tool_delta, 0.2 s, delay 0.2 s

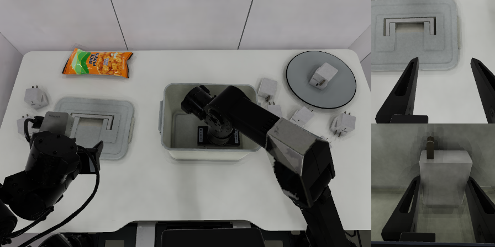R 84 642 201, 0 100 1, 100 0 -3, 49. L -221 499 160, 5 71 71, 100 0 -7, 61. Camera 673, 0 92 38, 100 0 0

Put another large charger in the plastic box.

R499500500500500500508 L500500500500500500501
